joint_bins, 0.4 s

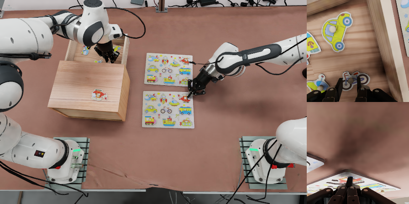R joints -33 60 57 -128 -6 142 69, 323 -153 17, -54 54 -64, -71 -70 1, 0. L joints -13 13 -12 -121 3 125 -5, 482 295 157, -12 5 -99, -38 -93 0, 30. Camera -52 39 1041, 31 2 -95, 0 -100 -2

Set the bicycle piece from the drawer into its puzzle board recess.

128 128 128 128 128 128 128 0 128 128 128 128 128 128 128 84
